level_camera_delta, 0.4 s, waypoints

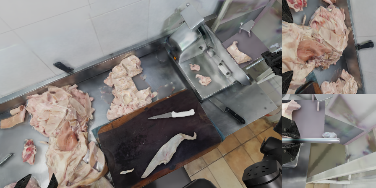R 629 704 485, 24 72 65, 59 42 -68, 11. L -417 786 -36, -1 57 82, 100 -2 2, 95. Camera 964, 0 93 38, 100 0 0

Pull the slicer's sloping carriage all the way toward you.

R508501489499501499497
